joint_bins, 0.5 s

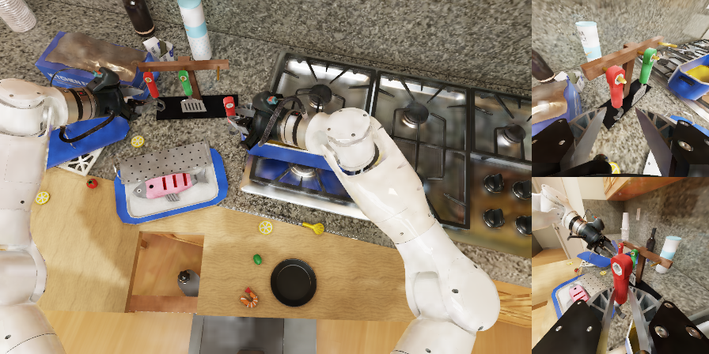R joints -16 -51 28 -82 63 36 29, 595 38 216, 43 81 -40, 88 -47 -1, 20. L joints 12 -44 -34 -46 -35 36 -57, 684 286 148, 59 -51 -62, -64 -77 3, 47. Camera 174 -56 849, 40 2 -92, 5 -100 0

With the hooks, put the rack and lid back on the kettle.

128 128 128 128 128 128 128 21 117 109 135 157 133 121 123 141
